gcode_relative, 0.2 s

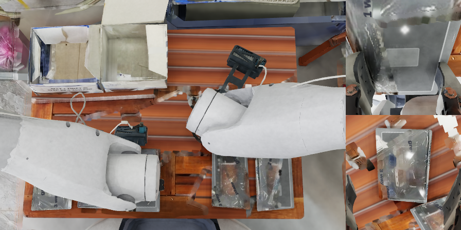R 408 -80 96, 38 -17 -91, -41 -91 0, 100. L 222 107 37, 1 -1 -100, 7 -100 1, 71. Camera 166 31 988, 23 2 -97, 7 -100 0

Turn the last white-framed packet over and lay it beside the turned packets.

T1 G91 G1 X0.0 Y0.4 Z0.1 A0.0 B0.0 C0.0 S98.3
T2 G91 G1 X-0.6 Y-0.3 Z0.0 A0.0 B0.0 C0.0 S31.6
